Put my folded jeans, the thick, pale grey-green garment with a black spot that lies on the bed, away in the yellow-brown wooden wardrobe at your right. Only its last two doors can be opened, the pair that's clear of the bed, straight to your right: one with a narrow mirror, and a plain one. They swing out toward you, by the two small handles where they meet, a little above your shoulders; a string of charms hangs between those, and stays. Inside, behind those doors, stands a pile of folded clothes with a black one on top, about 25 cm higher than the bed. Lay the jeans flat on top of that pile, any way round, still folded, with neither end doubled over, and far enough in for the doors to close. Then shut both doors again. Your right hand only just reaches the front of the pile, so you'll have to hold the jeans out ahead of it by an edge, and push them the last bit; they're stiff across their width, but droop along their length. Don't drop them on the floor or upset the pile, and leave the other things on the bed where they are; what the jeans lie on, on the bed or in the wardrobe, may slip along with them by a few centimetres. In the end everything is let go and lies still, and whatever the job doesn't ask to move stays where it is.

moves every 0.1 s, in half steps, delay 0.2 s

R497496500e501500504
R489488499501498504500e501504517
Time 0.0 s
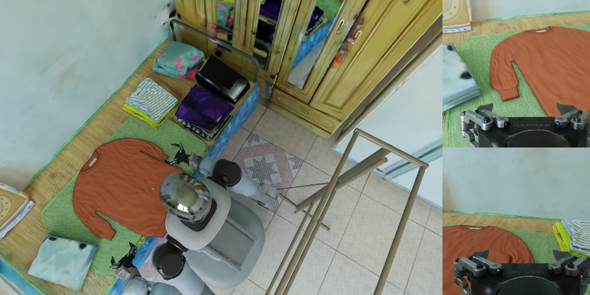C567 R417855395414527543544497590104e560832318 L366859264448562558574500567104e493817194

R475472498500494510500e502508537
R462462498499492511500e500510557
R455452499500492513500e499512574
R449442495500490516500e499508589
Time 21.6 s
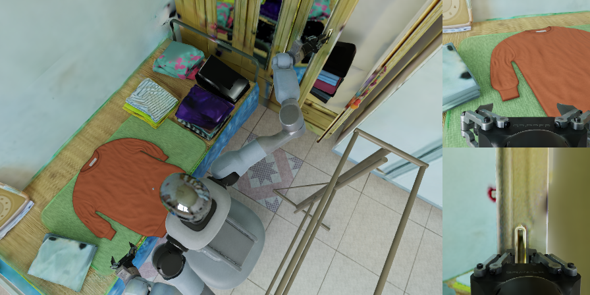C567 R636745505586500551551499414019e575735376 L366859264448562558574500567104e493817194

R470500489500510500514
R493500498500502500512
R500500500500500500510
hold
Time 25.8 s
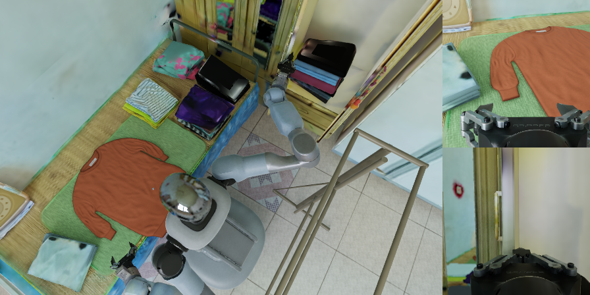C567 R593761495542500591591499458000e585734343 L366859264448562558574500567104e493817194

R435524525
R441522523
R460514515
R471510511502496499500
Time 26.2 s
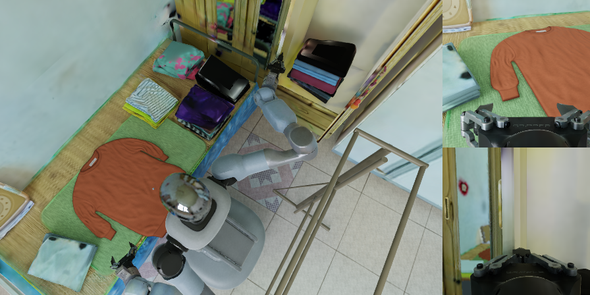C567 R581766500540500592592500460000e584735351 L366859264448562558574500567104e493817194

R475508513
R473514515
R481508511
R482504510
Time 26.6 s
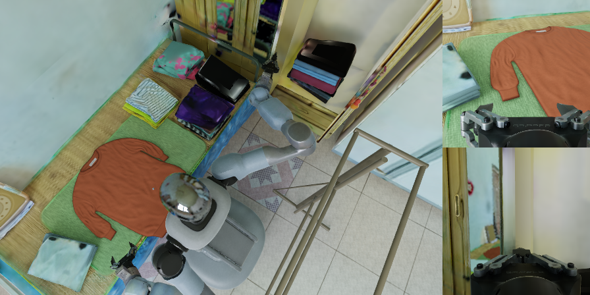C567 R576768502539500592592499461000e584736356 L366859264448562558574500567104e493817194

R486502509
R486502509
R486502509
R486504509
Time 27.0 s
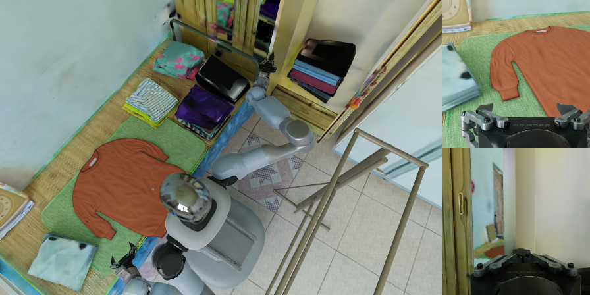C567 R573770504539500592592499461000e583737359 L366859264448562558574500567104e493817194

R489502506
R494500502
hold
hold
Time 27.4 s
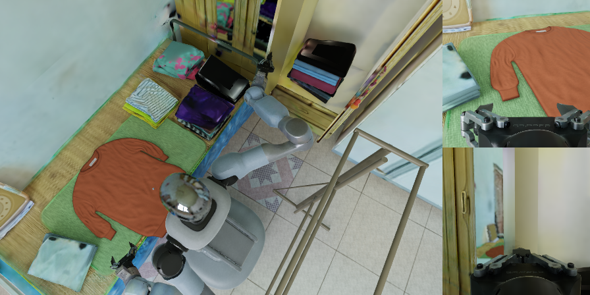C567 R571770505538500592592499462000e583737359 L366859264448562558574500567104e493817194

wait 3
R484500474498494501500
R468500449496490501500
R459502438496488501500 Le492472468
R467506460497492503500 Le488462458
R464508463497492503500 L504506499
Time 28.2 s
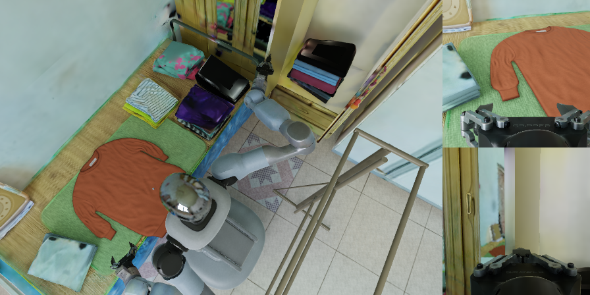C567 R567769497534501594594499466000e584735354 L366858264447562558574500567104e493816193

R455506452496488501500
R448506444496486501500 Le487468466
R465506464497490503500 Le484458459
R454508476497488503500 L504504499
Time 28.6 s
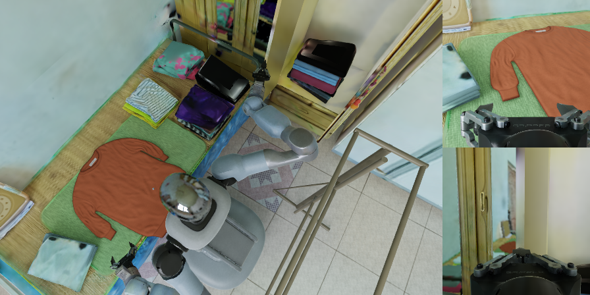C567 R559770488527503596596499473000e584732346 L366858264447562558574500567104e491812189

R440510475498486501500
R427512472497484500500 Le486468470
R451510481497490500500 Le483462464
R450508490498488501500 L504502499
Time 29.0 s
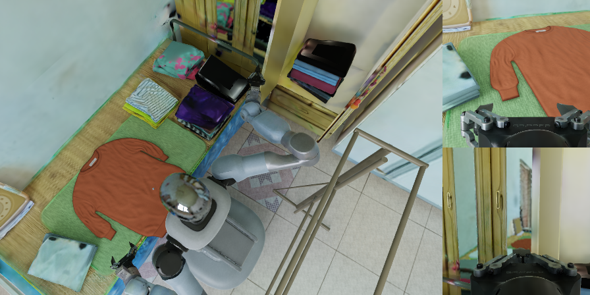C567 R548771483518505598598499482000e584732342 L366859264447562558574500567104e490808185

R437510493498486501500
R423510491498482501500
R448506494500488500500 Le484470474
R449508495500488500500 Le481468471
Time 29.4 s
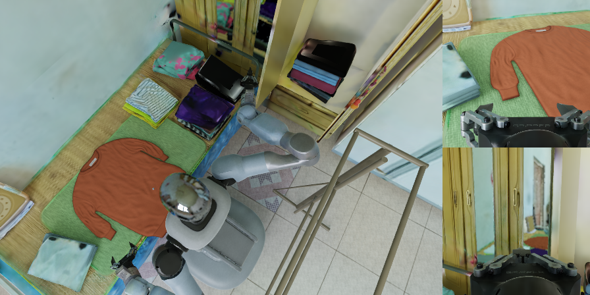C567 R537773481509506599600499491000e584732343 L366859264448563558574500567104e488805182

R435512497498486501500 L503504500
R422514497498482501500
R448508497500488500500
R451508497499488498500 Le484472477
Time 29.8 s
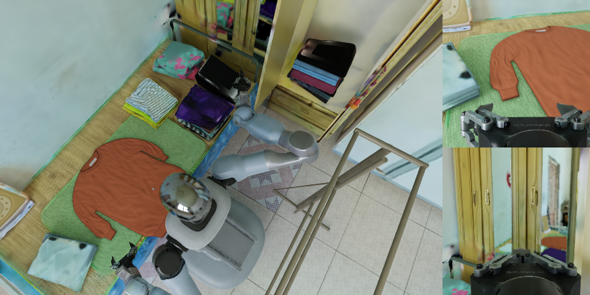C567 R525774480500506600600500500000e584733347 L367859264448563558575500567104e487801179

R435510497499486498500 Le482468476
R421512496500482500500 L503504497
R448510497498488501500
R452510496498488501500
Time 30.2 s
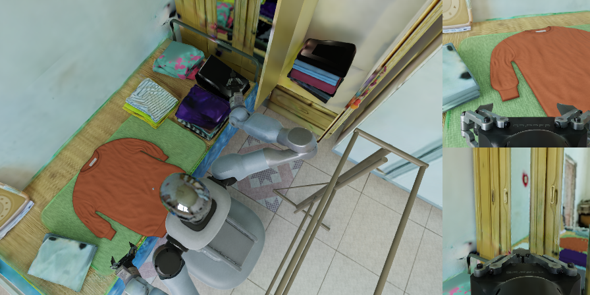C567 R513776480490506599599499510000e584734351 L366859264448563558575500567104e485798177

R437510493500486500500 Le485474482
R423512491500482500500 Le482470478
R449510495498488501500 L504504499
R452510493499488498500
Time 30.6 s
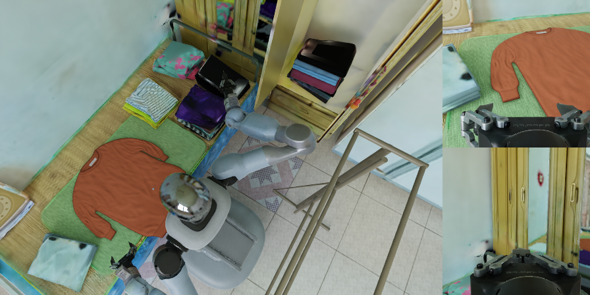C567 R501778479481506598598499520000e583735357 L366859264448562558575500567104e484797176

R437510490499484498500
R424514487500480500500 Le486478486
R450510490500488500500 Le483476483
R454512489499488498500
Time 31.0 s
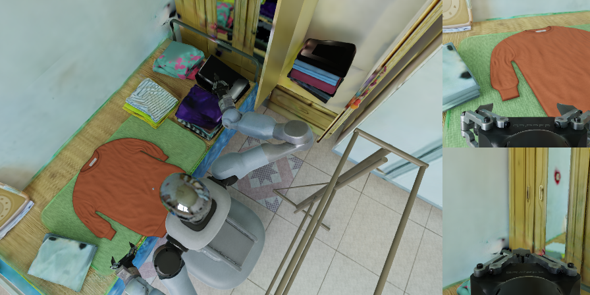C567 R489779477470506595595499530000e582737362 L366859264447562558574500567104e483795174

R439512483500484500500
R427516480500480500500
R452512486500486500500
R457512486499488498500 Le484480487
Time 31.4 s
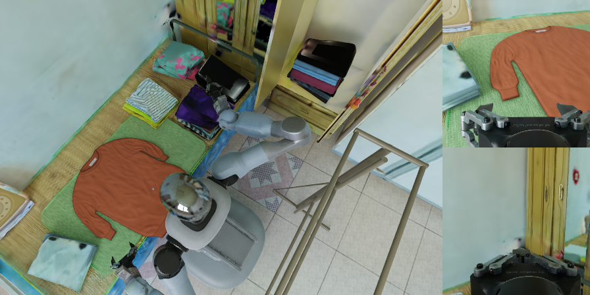C567 R477782474460506592592499540000e581738367 L366859264448563558574500567104e481793173

R442514480499484498500 Le484480487
R430516475500478500500
R456510485500486500500
R460512484500488500500 L487504490492502506500
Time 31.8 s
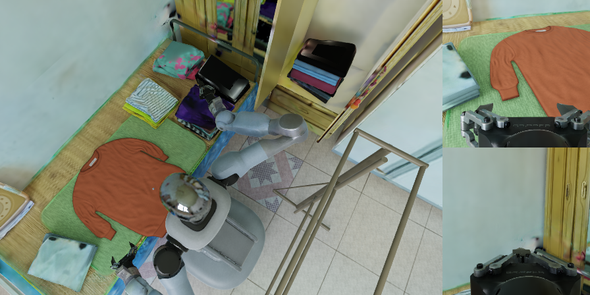C567 R466784470450506586586498551000e579740372 L367859264448563558575500567104e480791171

R444514474500482500500 L475510479485504513500
R435518468499478498500 L471514475482506515500
R461512481500488497500 L483510483489504509500e480484488
R461512478502488499500 L484510484489504509500
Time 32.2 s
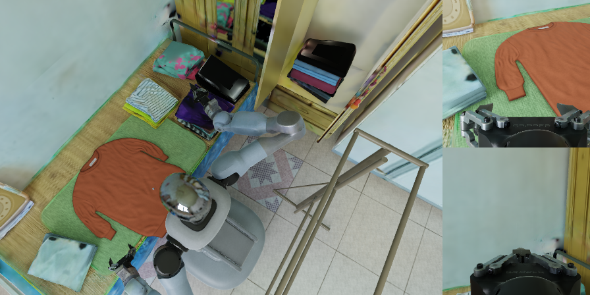C567 R455786465440506580580498560000e578742376 L362860261445563554576512564104e477790170

R446516469500480500500 L478514477485504513500
R438520463500478500500 L474514475482506515500
R465512480502488499500 L484510484488504510500
R463514474500486500514 L484510484489504509500
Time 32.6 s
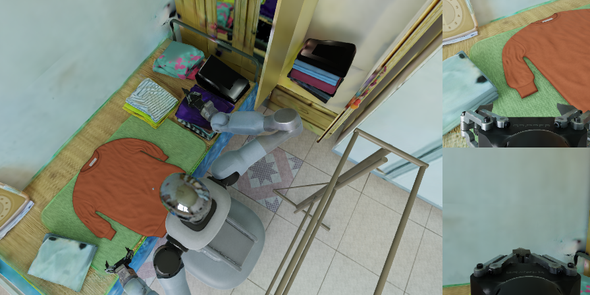C567 R445788459431505572572497569000e576744381 L358862257441563550576525560104e474788168

R451516463502480499506 L479514478485504513500
R443520456502478499500 L474516475482506515500
R465514474499486498500 L486510486489504509500
R466514471499486498500 L483510483489504509500
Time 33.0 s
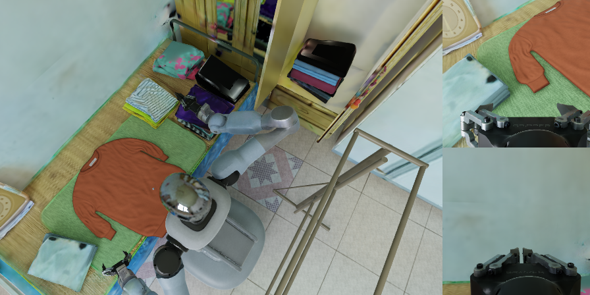C567 R436791452422505563562496578004e573746385 L354864253436563545575538554104e471787167

R455514462502482499505 L478512479485506513500
R446518451503478500506 L474516475483506514500
R467512470500488500505 L484510484489504509500
R469514469500488500509 L484510484488502510500
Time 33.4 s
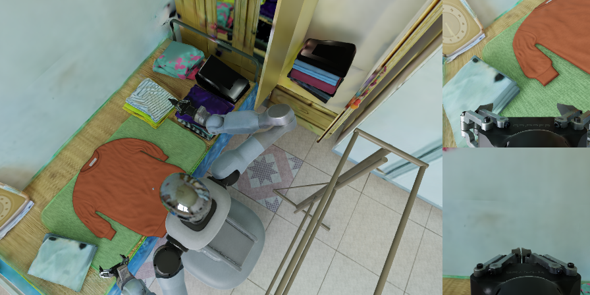C567 R427793444415504552552494585005e571749389 L350866249432561541573550546104e468787166

R457514455500482500508 L478510479483504514500
R450518446500478500506 L476516478483506514500
R469514469502488499500 L483510486489504509500
R470512467502488499511 L483510486489504509500
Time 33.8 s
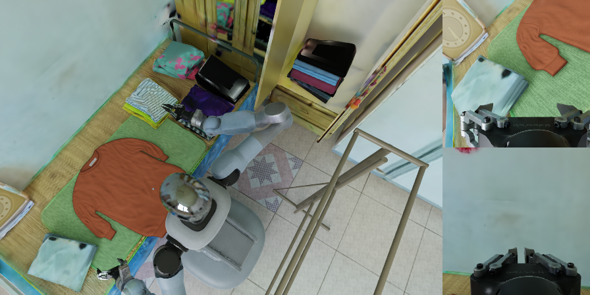C567 R419796435409504542542494591013e568752394 L346868245428559537569561538104e465786165

R462514454502484499511 L475510482486506514500
R456516443503480500508 L472516479483506514500
R471512465501486502500 L483512486489504509500
R473512465500488500514 L480510488489504509500
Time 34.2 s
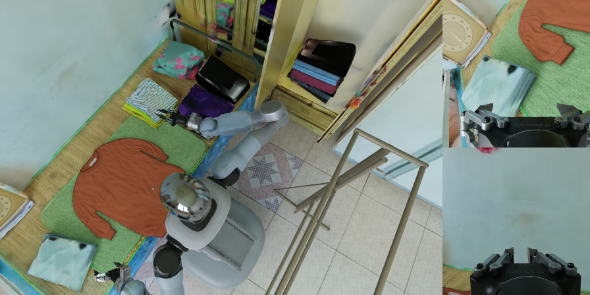C567 R412798426405503532531492595024e564755398 L341870242424556533565570529104e461786165

R468514452502484499514 L474512485485506513500
R459516438503480500510 L469516482482506515500e473512499
R474512462500488500500 L481514487488504507500e484510500
R476512462500488500516 L481512493489502506492
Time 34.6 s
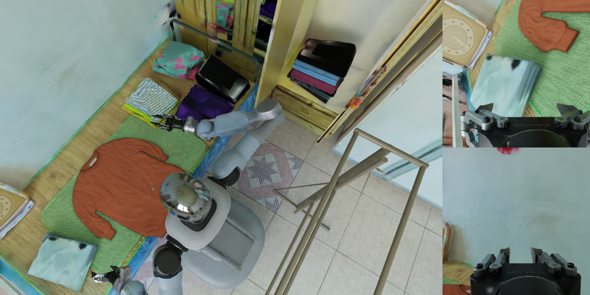C567 R405800416402502521521491597037e561759402 L336872239421553530559578519104e457788164

R469514447503484500516 L474512493488504510492
R463516437503480500511 L468516493486506512494
R478512461500488500500 L479514494489504506500
R478512461500490500518 L480512498491502505492
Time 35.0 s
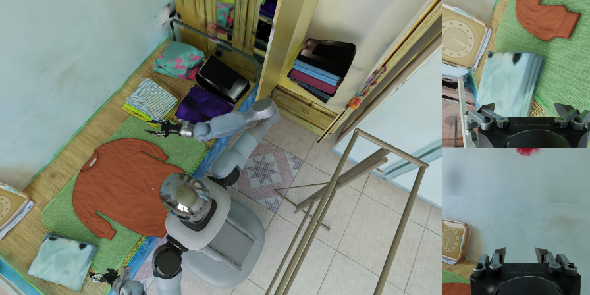C567 R399802406401501510510490599052e556763405 L332875237418550528555583510096e452790164

R471516446503484500517 L476514499488504507492
R465518436503482500512 L472516500488504507494
R479514463502490499500 L482512500493502504500
R480512460500488500518 L483510504493504504492
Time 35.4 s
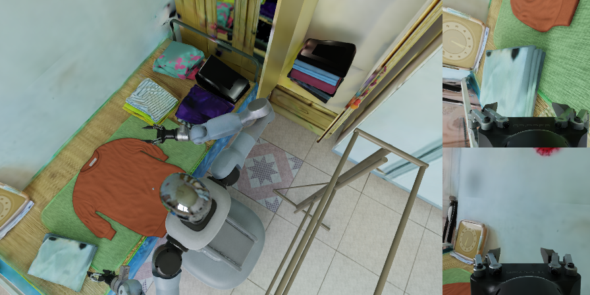C567 R393804396400500500500488599069e551768409 L327878237417549525551586503089e447792165

R471514446502484499517 L477512504489504506492
R467514439502482499512 L473514505489504506494
R477508460501488502500 L483510504493502504500
R480506470501492502517 L484508503495502504492
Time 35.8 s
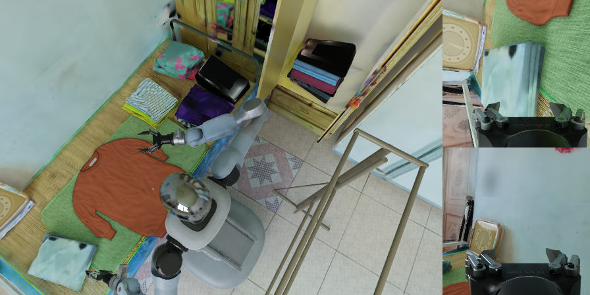C567 R388807385401501490490488599086e546773412 L323880237416548524548587496082e442794165

R483508470503492500517 L485508504495502504492
R483508470503490500512 L486508502494502502494
R485506476500492500500 L488504502
R489506483500494500500 L491504502497502503500e498510504
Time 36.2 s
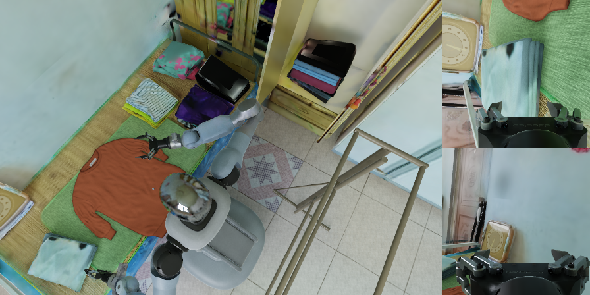C567 R385808379401500483484486598102e541776414 L321882238415547523547588492074e439796166

R492504484 L493504501e501512504
R493504488502496499500 L496506498497500500500
R493502488 L494504499
R492502491 L496504501
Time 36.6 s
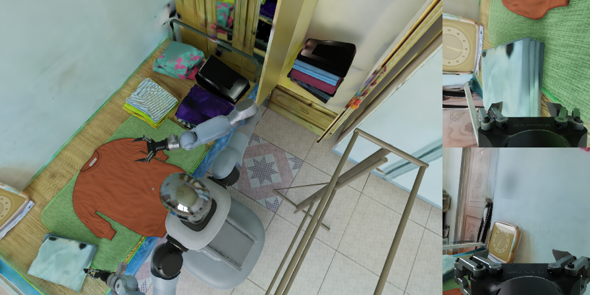C567 R383809376402500480480486597102e539778415 L319883238414547522546588490074e438798167

R494502489500498500500 L496502501498502501500
R494502489501496502500 L496504501
R496504493 L496502501e504508502
Le507508502
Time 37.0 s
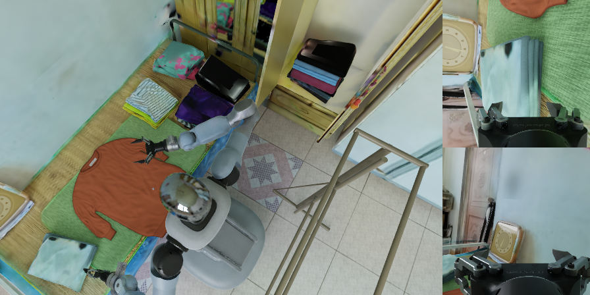C567 R382809374402500478479485597102e537779415 L319883238414547522545588489074e437798167

hold
L497498497
hold
hold
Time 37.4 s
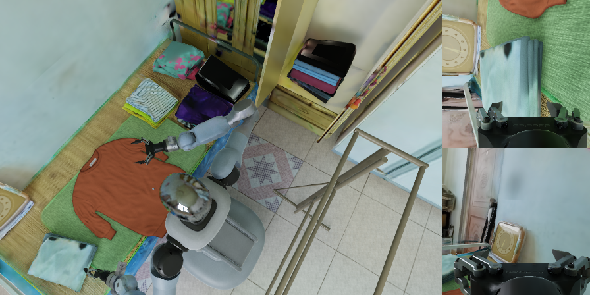C567 R382809373402500478478485597102e537780415 L318883239414546523545589489074e438799168

hold
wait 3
L483510504499500506500
L468520508500502510500
L464528509502502509500
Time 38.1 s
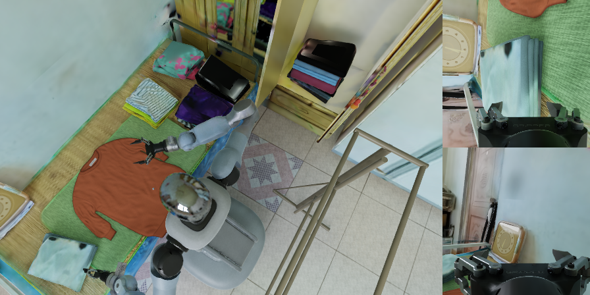C567 R382809373402500478478485596102e537780415 L317884238414545523543589488074e437801168

L464528507504500507500
L470518507
L475512508
L476504509
